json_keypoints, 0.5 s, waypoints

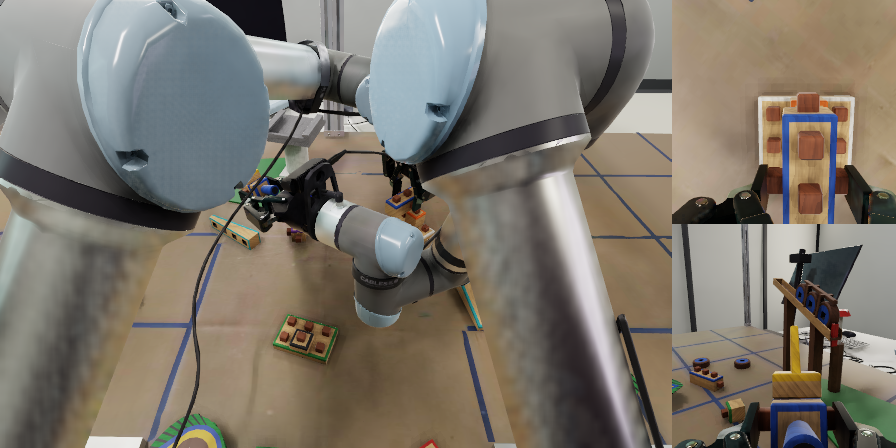R 485 126 178, 60 79 -11, 80 -61 3, 53. L 561 -166 95, 0 -1 -100, -77 -64 0, 54. Camera -67 -31 587, 74 2 -67, 2 -100 -1
{"right": {"points": [412.8, 31.0, 190.5, 456.2, 147.9, 176.7, 514.6, 103.4, 178.9]}, "left": {"points": [560.3, -165.6, 215.0, 532.2, -190.0, 95.1, 589.3, -142.6, 95.0]}}

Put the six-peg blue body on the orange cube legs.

{"right": {"points": [412.6, 31.2, 190.7, 471.7, 136.2, 177.6, 498.7, 115.6, 178.6]}, "left": {"points": [557.8, -168.9, 207.3, 545.3, -179.3, 87.2, 571.6, -157.7, 87.4]}}
